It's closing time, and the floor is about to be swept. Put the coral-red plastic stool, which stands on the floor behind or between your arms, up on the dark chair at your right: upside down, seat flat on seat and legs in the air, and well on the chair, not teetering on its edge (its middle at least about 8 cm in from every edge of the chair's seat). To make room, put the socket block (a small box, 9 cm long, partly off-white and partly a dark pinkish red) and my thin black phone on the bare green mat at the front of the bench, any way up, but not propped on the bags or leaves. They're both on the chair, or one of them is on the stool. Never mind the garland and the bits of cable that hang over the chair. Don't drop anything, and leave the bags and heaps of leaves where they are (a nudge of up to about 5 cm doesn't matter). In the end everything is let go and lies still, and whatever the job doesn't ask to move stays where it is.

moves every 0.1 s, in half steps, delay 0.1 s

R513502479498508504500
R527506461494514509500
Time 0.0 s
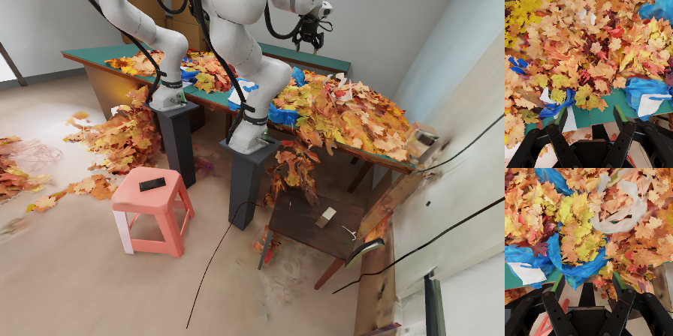C541 R578548534524589537583500445086e484500419 L430542635527586542583500445085e361502500

R543508435490524514500
R556508419487530516500
R561504416486530514500
R565502413484532516500
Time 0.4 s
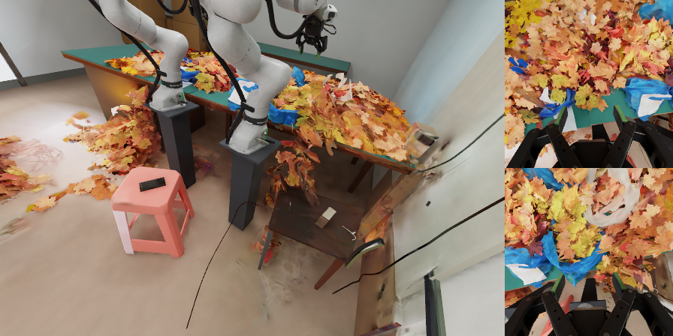C541 R583550525522592532576504436086e482499422 L430542635527586542583500445085e361502500

R564502412482532517500
R564502412482532517500
R564502412482534517500
R565504411482534517500
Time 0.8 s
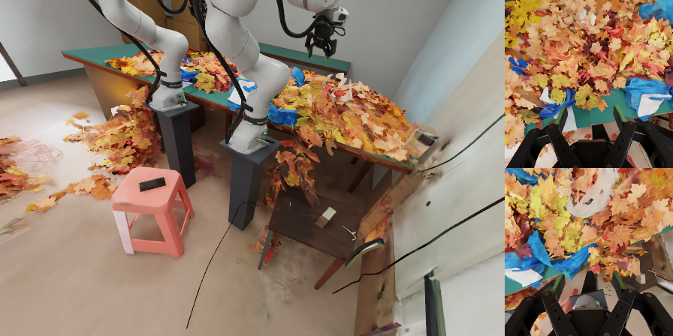C541 R591551514518596523566506425086e482495428 L430542635527586542583500445085e361502500

R564504412482534517500
R564504409483534518500
R563504407483534518500
R562504406485534517500
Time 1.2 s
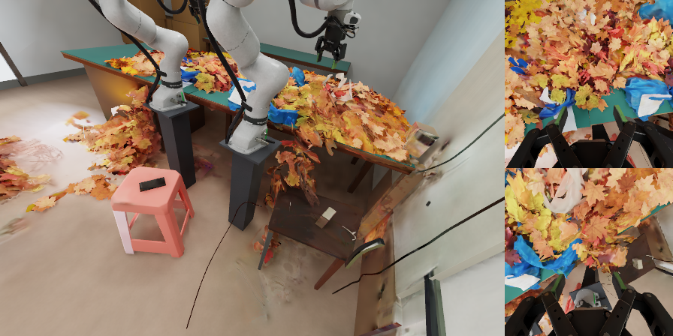C541 R599553501513598514552506415086e484490435 L430542635527586542583500445085e361502500

R562504406486536514500
R559506405486536514500
R556506404486536514500
R554506404487536513500
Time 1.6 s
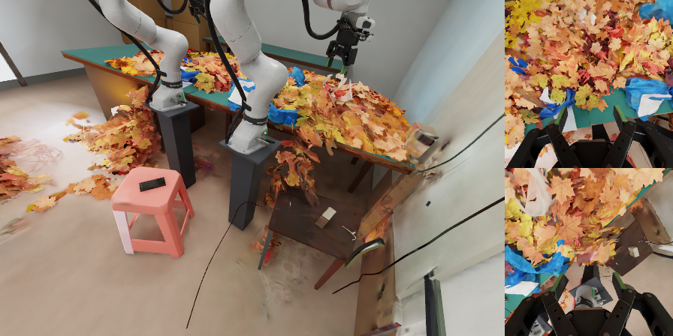C541 R607555489508599508536505407086e489485441 L430542635527586542583500445085e361502500

R555506403489536512500
R552506402491536511500
R551508401491538511500
R550508402491538508500
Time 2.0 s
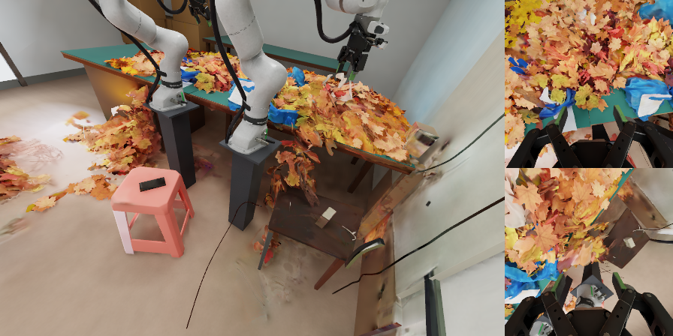C541 R614558476504600505519504402086e495481446 L430542635527586542583500445085e361502500

R550508402491538508500
R550508402493538507500
R550510402492538506500
R550510402493538504500
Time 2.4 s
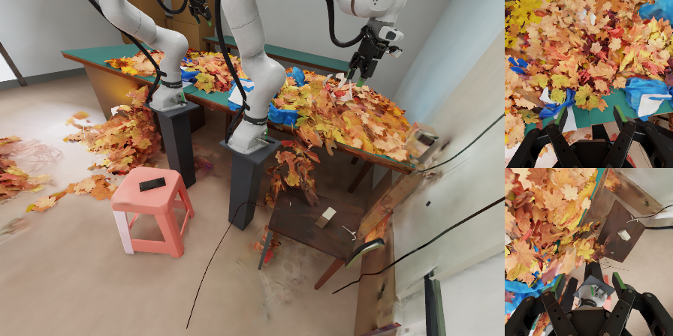C541 R620560463501600503501503400086e501479449 L430542635527586542583500445085e361502500

R550514402494538502500
R549518400494540499500
R547520401494540499500
R541526403494538499500
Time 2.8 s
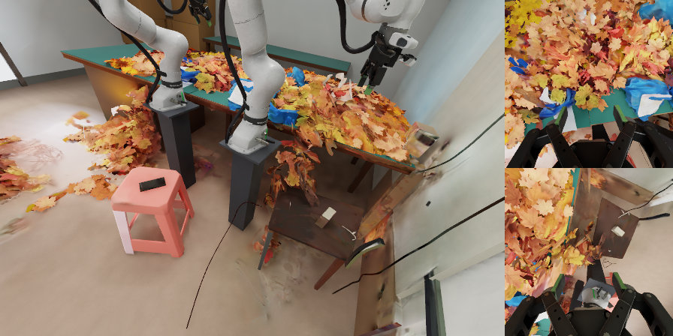C541 R626563449500600502482502402086e507477452 L430542635527586542583500445085e361502500

R536532403496536501500
R534536407497534499500
R525544411497532499500
R519552417498530497500
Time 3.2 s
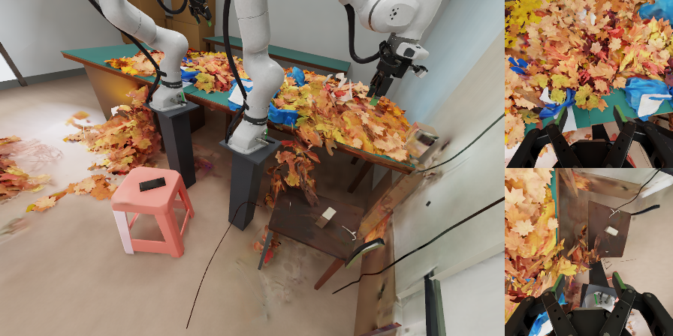C541 R630569436500600500466500406086e513476454 L430542635527586542583500445085e361502500

R514556423498528497500
R503566433499524496500
R492574441499522496500
R484580448501520494500
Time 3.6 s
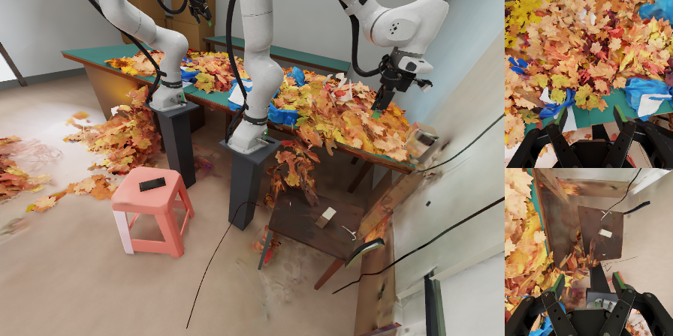C541 R631578424501600497455498411086e519476455 L430542635527586542583500445085e361502500

R475582456501516494500
R468584463501512494500
R466584467501508494500
R462584472500504493500
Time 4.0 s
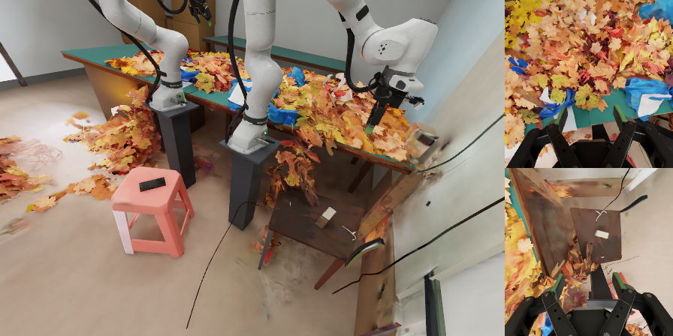C541 R627591417503600496449498414086e522476455 L430542635527586542583500445085e361502500

R461584473500502493500
R456584474500500493500
R455584472500498493500
R455584472500498493500
